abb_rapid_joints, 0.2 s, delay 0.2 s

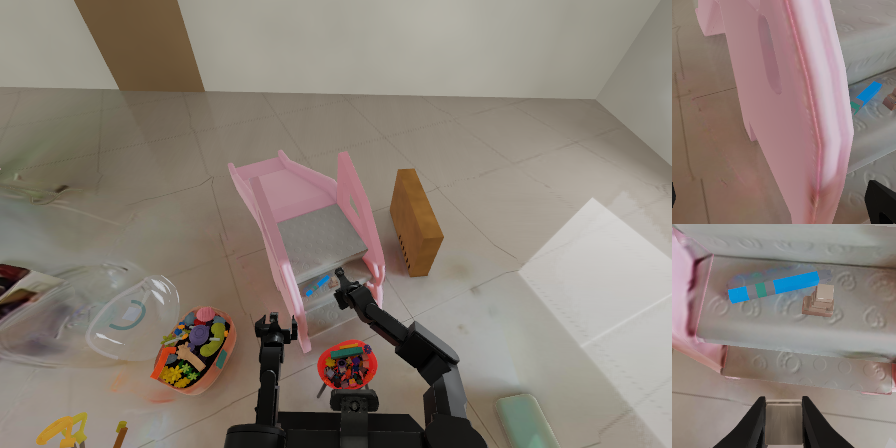R joints -49 13 57 -89 -40 -23 68, 537 10 496, 53 34 -78, 54 -84 0, 19. L joints -1 -6 3 112 4 1 -42, 449 238 467, 93 2 -36, 1 -100 -3, 99. Camera -53 45 1550, 67 -1 -75, 0 -100 1
T_ROB_R: MoveAbsJ [-48.9,12.8,56.9,-88.5,-40.5,-22.8,68.3], vmax, fine, tool0;
T_ROB_R: g_MoveTo 19.3;
T_ROB_L: MoveAbsJ [-1.2,-5.8,2.6,112.3,4.2,0.7,-42.4], vmax, fine, tool0;
T_ROB_L: g_MoveTo 99.4;

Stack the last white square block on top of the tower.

T_ROB_R: MoveAbsJ [-54.4,3.5,55.4,-63.6,-41.4,-19.6,60.2], vmax, fine, tool0;
T_ROB_R: g_MoveTo 6.5;
